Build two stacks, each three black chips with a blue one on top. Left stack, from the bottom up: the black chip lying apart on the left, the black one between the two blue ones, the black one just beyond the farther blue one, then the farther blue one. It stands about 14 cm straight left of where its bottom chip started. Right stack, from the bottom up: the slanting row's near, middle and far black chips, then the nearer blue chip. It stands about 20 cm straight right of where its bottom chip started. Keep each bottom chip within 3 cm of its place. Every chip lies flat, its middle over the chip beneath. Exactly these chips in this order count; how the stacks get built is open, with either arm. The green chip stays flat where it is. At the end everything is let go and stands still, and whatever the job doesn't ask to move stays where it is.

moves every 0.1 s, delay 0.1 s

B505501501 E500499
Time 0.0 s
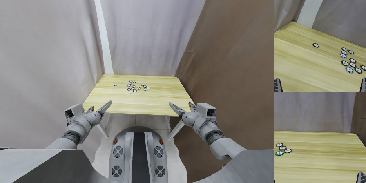C542 R572597337499536593600500501119e553555174 L446600335502539592594468511119e458555173 E500542

B510502500
B514504500
B518505500
B520505500
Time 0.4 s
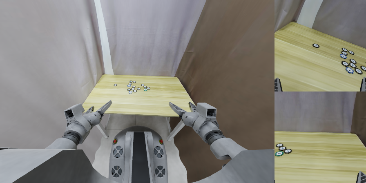C542 R571597338499536593600500501119e552555175 L445600336502539592594468511119e458555173 E500542

B520506500
B520505500
B520506500
B520506500
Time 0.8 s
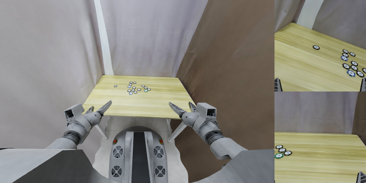C542 R570597334500536593600500500119e549555172 L444600334503539592594468510119e455555171 E500542

B521506500
B521506500
B521505500
B521505500
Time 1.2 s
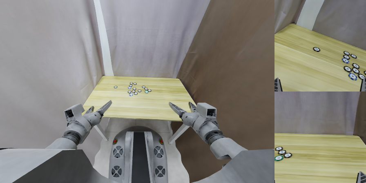C542 R569603334500536593600500500119e548561171 L443606333503539592594468510119e454561171 E500542

B520505500
B520506500
B520506500
B520506500
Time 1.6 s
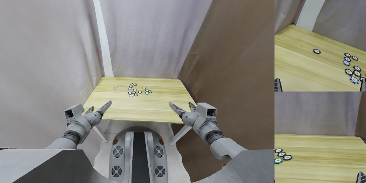C542 R572600335501536593600500499119e551558172 L446603335504539592594468509119e456558172 E500542

B521506500
B521506500
B516504500
B511503500
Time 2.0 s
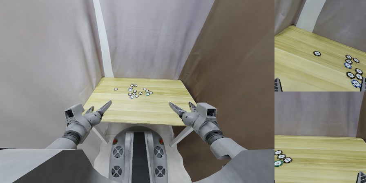C542 R570600339499536593600500501119e553559176 L444603336502539592594468512119e458558173 E500542

B506502500
hold
hold
hold
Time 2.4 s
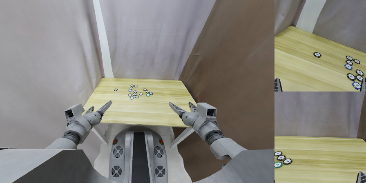C542 R571600338499536593600500501119e553559175 L445603335502539592594468512119e458559173 E500542

L499500507500500501460
L499501514499500502460
L498502527498499504460e475541525
L497501536498499505478e469552538
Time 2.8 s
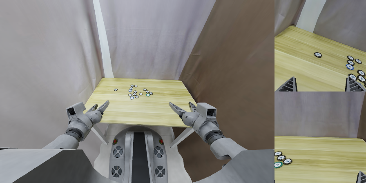C542 R571600338499536593600500501119e553559175 L444604338500540592594470513071e457564176 E500542

L503498527500501503486
L502501527500501502500
L500506531499500503500
L499505538499500504500e484540550
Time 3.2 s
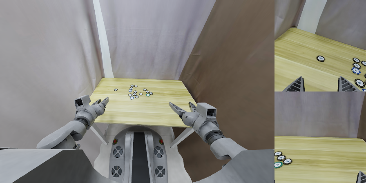C542 R571600338499536593600500501119e553559175 L443606350498542591596474514052e449579189 E500542

L499506539499500504500e483535551
L501508539498500504500
L502509538498500504500
L500509538499499504500
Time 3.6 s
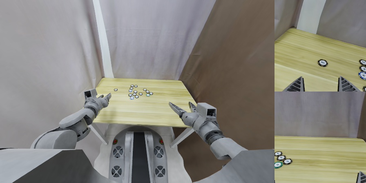C542 R571600338499536593600500501119e553559175 L443609364495544589597480515052e445592208 E500542

L500511538499499504500
L500512536498499504500
L499513536498499505500
L500514536498500505500e492507539
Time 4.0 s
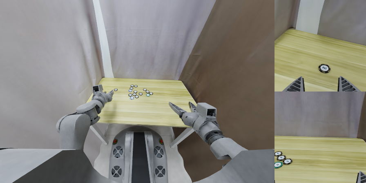C542 R571600338499536593600500501119e553559175 L443615379491547588597486517052e443599226 E500542

L499514535499500504500
L500514535499499504500
L499515535499499504500
L499514533499499504500
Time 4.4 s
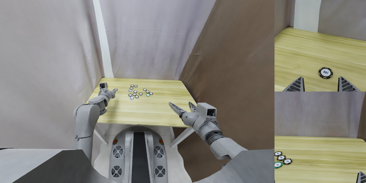C542 R571600338499536593600500501119e553559175 L443621391488548587598491518052e441600238 E500542

L498508522
L499507517499500502500
L498509516499499503500
L499509515499499503500
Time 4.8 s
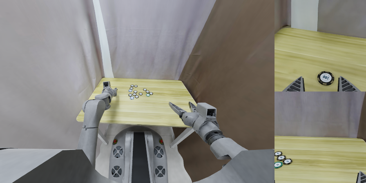C542 R571600338499536593600500501119e553559175 L443626399486550586598495519052e441601246 E500542

L499507513
L498505511
L499502507500500502500
L499502506
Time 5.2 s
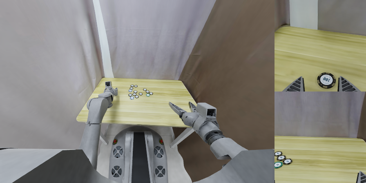C542 R571600338499536593600500501119e553559175 L443629403484550585598498519052e441600250 E500542

L499503505
L498503505
L499503505
L499503505500500501500
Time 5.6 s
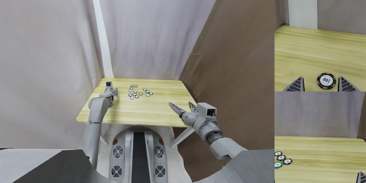C542 R571600338499536593600500501119e553559175 L442631405484550585598498520052e441600252 E500542

L499503505
L499501505500500502500
L499500503
L499499502
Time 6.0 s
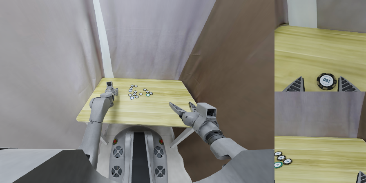C542 R571600338499536593600500501119e553559175 L443632406484550585598500519052e441600253 E500542

L498499501
L499499501
L499499501
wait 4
L500502504
L501503508
L502503508
L502503508500499499500
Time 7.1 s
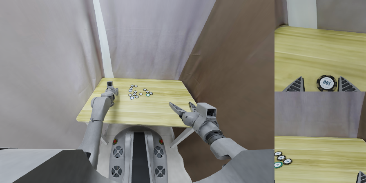C542 R571600338499536593600500501119e553559175 L442633408483550585598500520052e441600255 E500542

L502504508
L502504509
L502505509
L502506509
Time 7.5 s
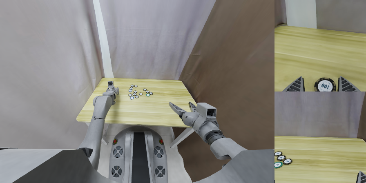C542 R571600338499536593600500501119e553559175 L442635411482550585598500521052e441600258 E500542

L503506508
L503505506
L503504504
L502505503
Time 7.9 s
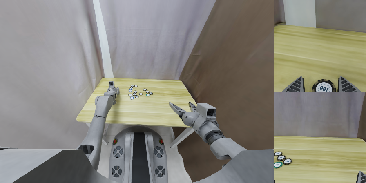C542 R571600338499536593600500501119e553559175 L443637414482550585598500521052e441599260 E500542

L502505502
L502505501
L502504501
L502504501
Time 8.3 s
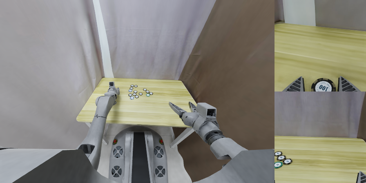C542 R571600338499536593600500501119e553559175 L443639414482550585598500521052e441599260 E500542

L502504500
L502504500
L502503500
L501502499
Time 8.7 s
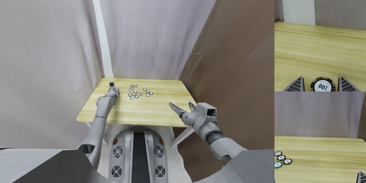C542 R571600338499536593600500501119e553559175 L443639415482550585598500521052e441599260 E500542

L501502499
L501502499
L501502499
L501502499
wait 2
L501501499500500500477
L501501499500500500477
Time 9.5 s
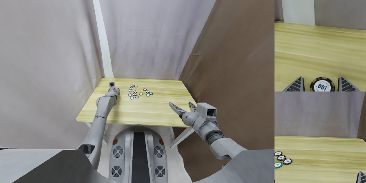C542 R571600338499536593600500501119e553559175 L443639415482550585598500521039e441599260 E500542

L501502499499500500490
L501501500499500500493
L501501500499500500493
L501501499500500500493
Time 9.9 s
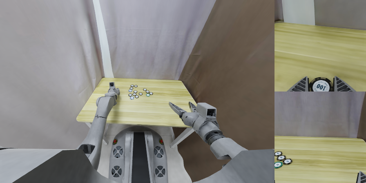C542 R571600338499536593600500501119e553559175 L443639415482550585598500521036e441599260 E500542

L501493499
L501484500
L500485501
L499491502
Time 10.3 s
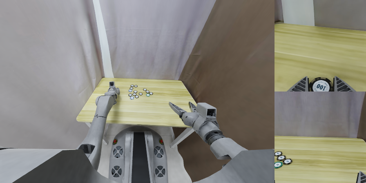C542 R571600338499536593600500501119e553559175 L443637414482550585598500520036e442599260 E500542

L499496501
L499496502
L498497502
L499498501
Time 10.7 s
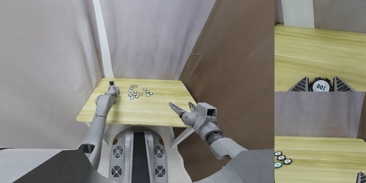C542 R571600338499536593600500501119e553559175 L443636414482550585598500520036e442599260 E500542

hold
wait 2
L490494500
L481489500500498500490
L471489500
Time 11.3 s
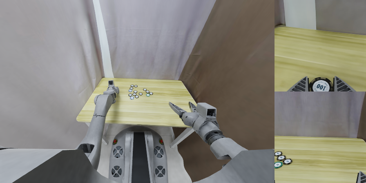C542 R571600338499536593600500501119e553559175 L441634414482550585598500521036e441599260 E500542

L467491500500497500504
L469493499
L471496500500498500490
L466499500
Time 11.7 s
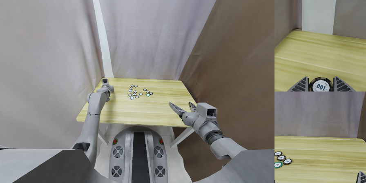C542 R571600338499536593600500501119e553559175 L428631414479550584597499525036e437598260 E500542

L464501500500498500504
L475502499
L481504500499499501500
L481507500500499500490
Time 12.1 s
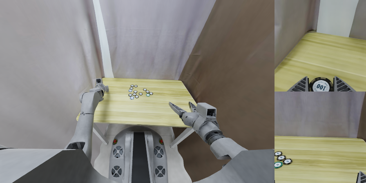C542 R571600338499536593600500501119e553559175 L416631414476550583596499528036e433598260 E500542

L480508500500498500490
L484506500500499500504
L490508500
L493508500500499501500
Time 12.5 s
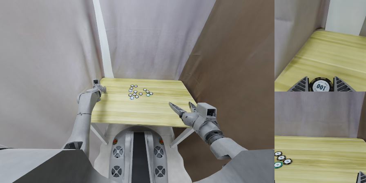C542 R571600338499536593600500501119e553559175 L410634413475550583596499529036e431597260 E500542

L496509500500499501490
L496508499
L498506499500500500504
L499505499
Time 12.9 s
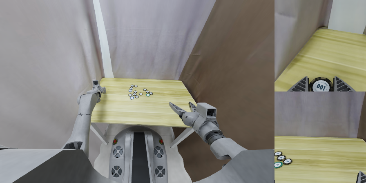C542 R571600338499536593600500501119e553559175 L409636414474550583595499530036e431597259 E500542

L498506499
L498507499499500501490
L499507499
L499505500500500501504
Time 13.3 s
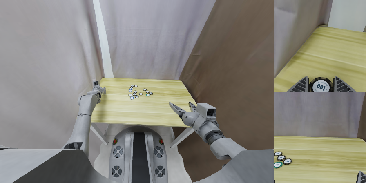C542 R571600338499536593600500501119e553559175 L409638413474550582595499530036e431597259 E500542

L498503500
L499502499
L499502499500500500490
hold
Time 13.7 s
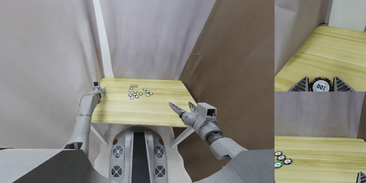C542 R571600338499536593600500501119e553559175 L408638413474550583595499530036e431597259 E500542

L500501500500500500504
L499502499
hold
L500501500500500500490
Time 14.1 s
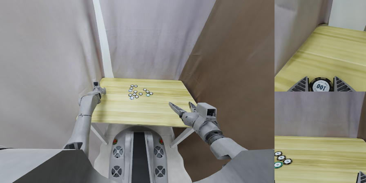C542 R571600338499536593600500501119e553559175 L408639413474550583595499530036e431597259 E500542

hold
L500500500500500500504
hold
hold
